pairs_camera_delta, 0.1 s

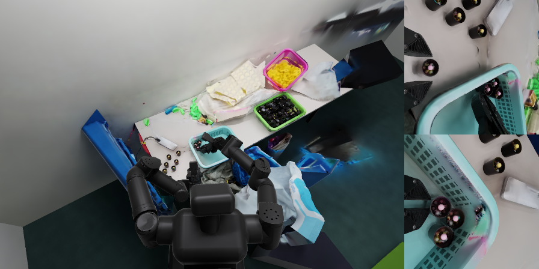R -3 104 1523, -59 23 78, 32 -81 49, 12. L -56 229 1398, -9 -26 96, 99 -12 6, 37. Camera 1388, 0 -51 -86

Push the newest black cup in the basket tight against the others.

R: position x=+0 y=-4 z=+2 grip=+5 | L: position x=-2 y=+14 z=+22 rotation rx=-0.2 ry=-0.2 rz=+0.1 grip=+1
